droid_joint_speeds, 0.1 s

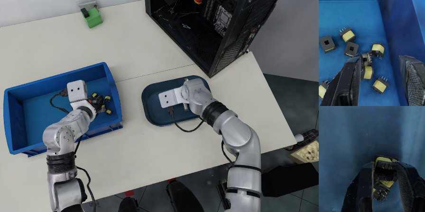R joints -86 -42 92 41 20 19 51, 405 -169 37, 29 2 -96, 96 3 29, 17. L joints -64 31 -9 28 -64 68 21, 444 118 99, 67 -25 -70, -11 -97 23, 33. Camera 118 -9 761, 35 -9 -93, -25 -97 0

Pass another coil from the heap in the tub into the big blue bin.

[0.04, -0.84, -0.38, -1.43, 0.40, -0.01, -0.51, 1.00, 0.12, 0.23, 0.12, -0.21, -0.45, 0.38, -1.03, 0.59]
